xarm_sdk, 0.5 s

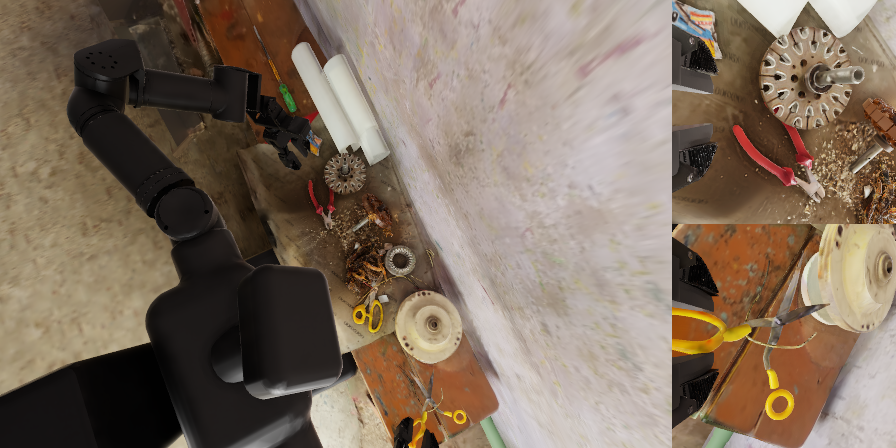R 215 -398 89, 49 27 -83, 53 -85 5, 38. L 242 432 97, 23 -38 -90, -80 -60 5, 28. Camera 164 18 1130, 8 17 -98, 90 -43 0
right.set_servo_cartesian([215.0, -398.4, 88.8, 176.8, -34.1, 33.9])
right.set_gripper_position(390)
left.set_servo_cartesian([241.6, 432.0, 97.4, 176.9, -26.0, -51.6])
left.set_gripper_position(289)

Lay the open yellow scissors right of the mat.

right.set_servo_cartesian([227.4, -424.4, 15.3, 176.8, -33.6, 33.7])
right.set_gripper_position(0)
left.set_servo_cartesian([233.1, 357.6, 86.5, 174.4, -26.6, -84.4])
left.set_gripper_position(293)
